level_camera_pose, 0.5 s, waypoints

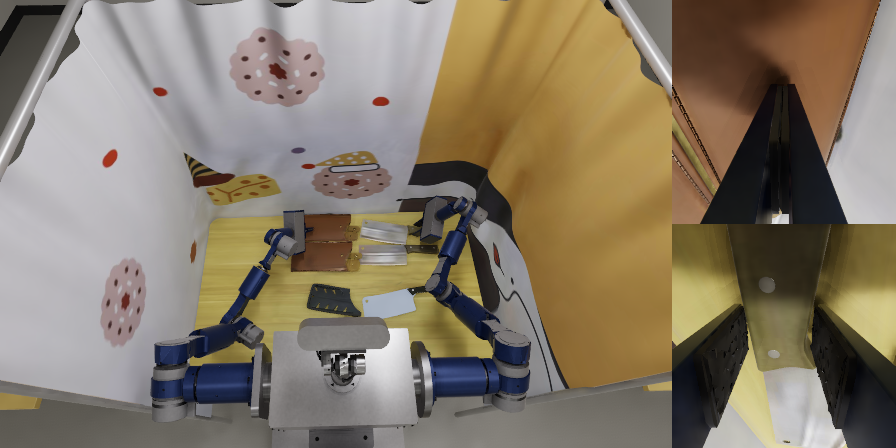R 325 1346 714, -25 95 20, -22 15 -96, 33. L -96 1345 713, 34 79 51, -3 -53 85, 0. Camera 1369, 1 88 48, 100 -1 0
R581837428475595520478515404033 L476836428534579551497447585000

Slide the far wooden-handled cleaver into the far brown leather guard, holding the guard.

R582832428475595520478515404000 L476837428533580550497448585000
